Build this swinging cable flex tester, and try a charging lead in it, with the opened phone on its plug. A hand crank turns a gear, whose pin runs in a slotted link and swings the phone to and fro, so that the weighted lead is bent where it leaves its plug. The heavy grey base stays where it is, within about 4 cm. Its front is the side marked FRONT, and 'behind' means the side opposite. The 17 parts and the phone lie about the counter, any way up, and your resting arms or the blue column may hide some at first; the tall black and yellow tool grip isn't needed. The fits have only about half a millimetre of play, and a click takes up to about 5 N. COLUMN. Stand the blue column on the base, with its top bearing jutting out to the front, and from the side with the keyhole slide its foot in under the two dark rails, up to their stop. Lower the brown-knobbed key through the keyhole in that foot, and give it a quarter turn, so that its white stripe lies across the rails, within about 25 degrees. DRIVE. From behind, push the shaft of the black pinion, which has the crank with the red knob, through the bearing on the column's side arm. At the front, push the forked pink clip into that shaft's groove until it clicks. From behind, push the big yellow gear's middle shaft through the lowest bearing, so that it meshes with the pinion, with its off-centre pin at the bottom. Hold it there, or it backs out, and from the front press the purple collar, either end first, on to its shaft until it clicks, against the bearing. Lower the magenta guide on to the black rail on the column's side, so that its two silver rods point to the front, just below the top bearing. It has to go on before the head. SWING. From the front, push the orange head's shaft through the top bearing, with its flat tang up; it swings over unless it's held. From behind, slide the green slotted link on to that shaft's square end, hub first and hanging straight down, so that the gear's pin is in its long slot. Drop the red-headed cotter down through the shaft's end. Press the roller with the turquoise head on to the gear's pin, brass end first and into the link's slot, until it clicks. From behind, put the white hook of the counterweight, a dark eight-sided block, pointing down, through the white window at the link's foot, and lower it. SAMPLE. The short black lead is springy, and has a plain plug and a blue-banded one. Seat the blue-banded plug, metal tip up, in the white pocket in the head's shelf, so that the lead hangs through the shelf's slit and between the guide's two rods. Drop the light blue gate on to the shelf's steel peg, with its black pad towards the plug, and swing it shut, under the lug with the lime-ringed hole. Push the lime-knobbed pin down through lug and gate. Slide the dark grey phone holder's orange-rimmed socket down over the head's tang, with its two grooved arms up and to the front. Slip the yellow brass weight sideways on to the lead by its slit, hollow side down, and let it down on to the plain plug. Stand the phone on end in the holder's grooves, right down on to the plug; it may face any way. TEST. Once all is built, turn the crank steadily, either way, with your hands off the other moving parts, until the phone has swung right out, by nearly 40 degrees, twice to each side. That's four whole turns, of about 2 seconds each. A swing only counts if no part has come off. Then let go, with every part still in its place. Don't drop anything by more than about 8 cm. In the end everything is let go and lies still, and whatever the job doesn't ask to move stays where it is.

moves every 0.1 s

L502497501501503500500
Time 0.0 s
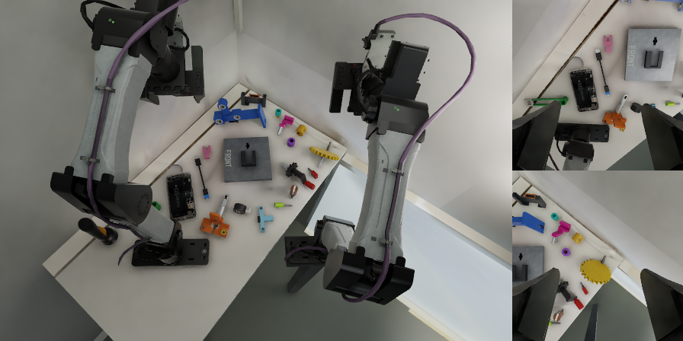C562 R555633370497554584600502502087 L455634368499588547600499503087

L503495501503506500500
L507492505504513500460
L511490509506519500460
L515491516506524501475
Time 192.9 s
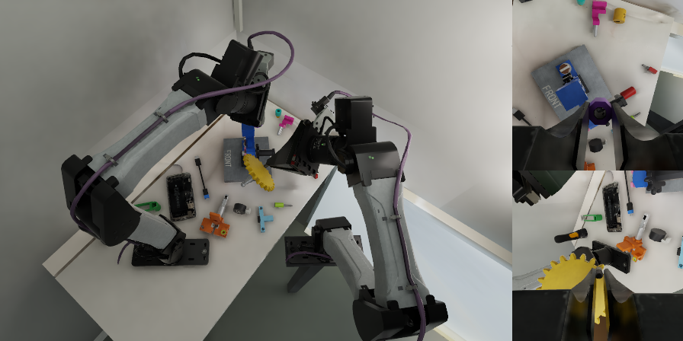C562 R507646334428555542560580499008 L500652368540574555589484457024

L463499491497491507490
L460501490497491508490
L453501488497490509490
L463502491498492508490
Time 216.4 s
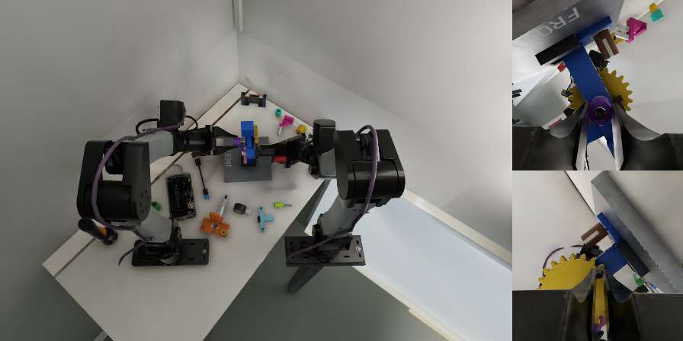C562 R505693374428544553502578437008 L485686372572559535497451587024

hold
hold
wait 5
R499500499 L501500500
R498500498 L502500500500501499490
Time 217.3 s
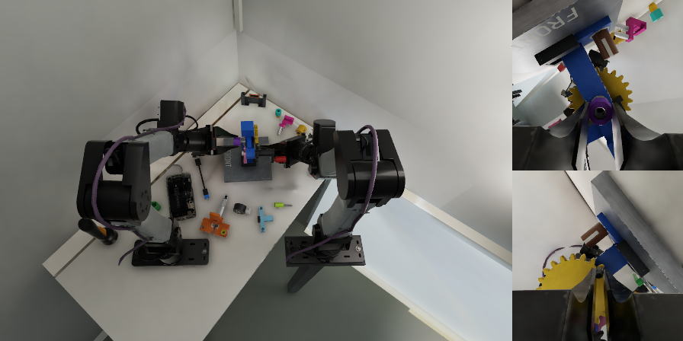C562 R505693374428544553502578437008 L485686372572559535497451587024

R497500498500498500493 L504499499
R497500498 L506499499500502498490
R496500497 L508499498500502498490
R495500497 L509498498499502497490
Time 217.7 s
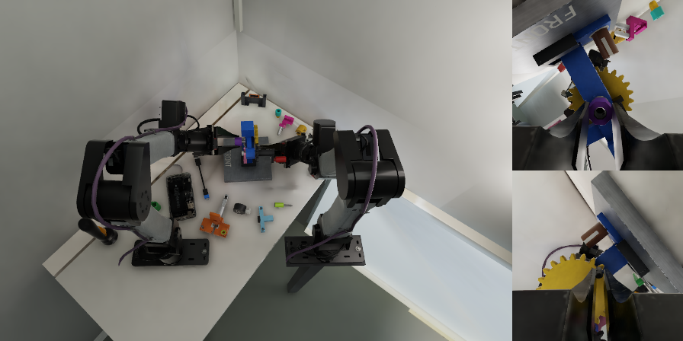C562 R505693374428544553502578437008 L486686372573559536498450587024

R494499497500497500493 L510498497499502497490
R493499496500497500493 L510498497499503497490
R492499496499497500493 L511497496499503497490
R492499496499496500493 L512497496499503497490
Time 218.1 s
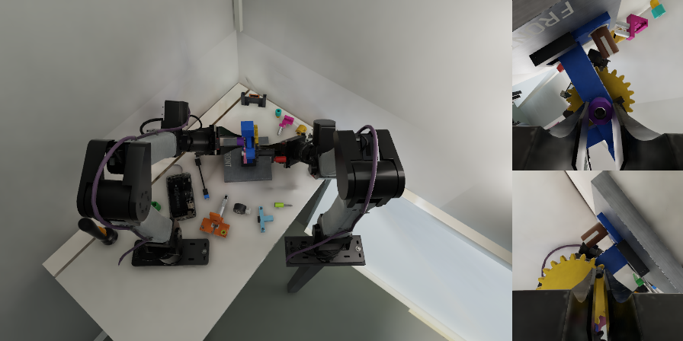C562 R505693374428544553502578437008 L488686372573559536498450586024

R491499496499496500493 L512496495498504496490
R491499496499496500493 L512496494498504496490
R491499496499496500493 L511496494498504496490
R491499496499496500493 L512495494499504496490
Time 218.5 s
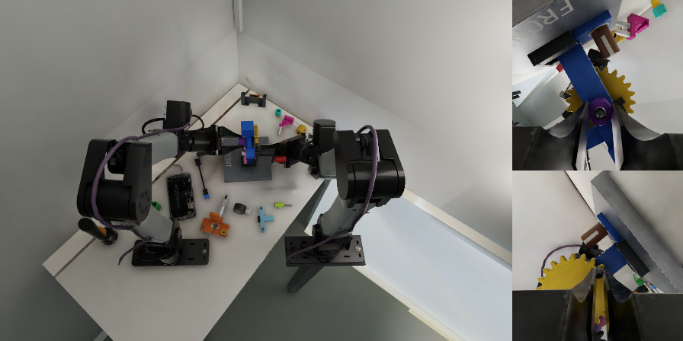C562 R505693374428544553502578437008 L489686372573559535498450587024

R491499496500496500493 L511495494499504496490
R491499496500496500493 L511495494499504496490
R491499496500496500493 L511495494500505496490
R491499496500496500493 L511495494500505496490
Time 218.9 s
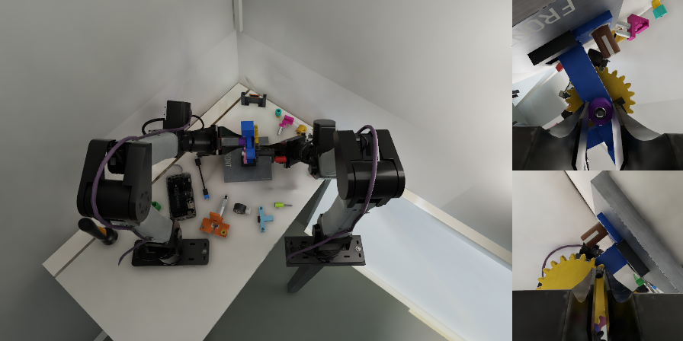C562 R505693374428544553502578437008 L489686372573559535497451587024

R491499496500496500493 L511495494500505496490
R491499496500496500493 L511495494500505496490
R491499496500496500493 L511495494500505496490
R491499496500496500493 L511495494500505496490
R491499496500496500493 L511495494500505496490
R491499496500496500493 L511495494500505496490
R491499496500496500493 L511495494500505496490
R491499496500496500493 L511495494500505496490
R491499496500496500493 L511495494500505496490
R491499496500496500493 L505498498500502498490
R491499496500496500493 L498501501500500500490
R491499496500496500493 L499501501500500500514
R491499496500496500493 L499500500500500500514
R491499496500496500493 L499500500500500500511
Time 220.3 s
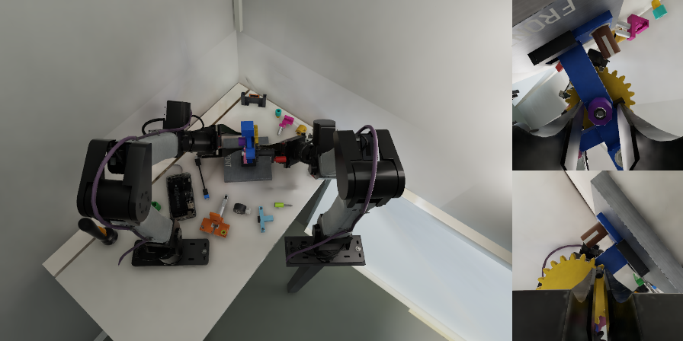C562 R505693374428544553502578437008 L489686372573559535497451587036

R491499496500496500493
R491499496500496500493
R491499496500496500493
R491499496500496500493 L492497498
R491499496500496500493 L486494496
R491499496500496500493 L486494496
R491499496500496500493 L485491494
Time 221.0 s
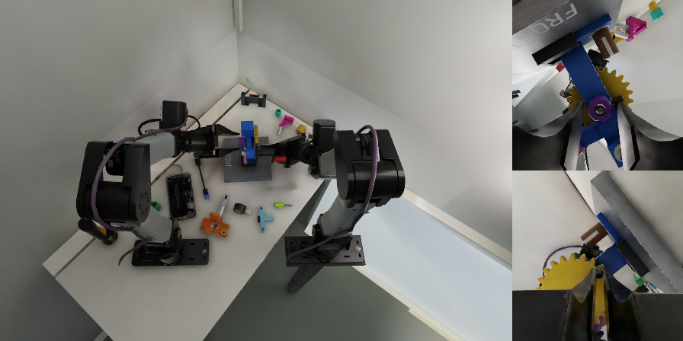C562 R505693374428544553502578437008 L486685372572559536497451587036

R491499496500496500493 L487490493
R491499496500496500493 L487489493
R491499496500496500493 L488489495
R491499496500496500493 L489489496
